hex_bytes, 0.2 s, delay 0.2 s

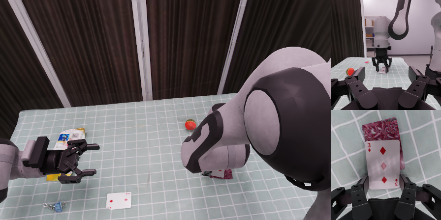R 153 792 406, -2 100 0, -23 -1 -97, 52. L -227 629 347, 100 -1 8, 8 0 -100, 78. Camera 809, -1 75 66, 100 1 0

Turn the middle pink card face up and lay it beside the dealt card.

6D28EF7B080781177A81580080080080080080014F
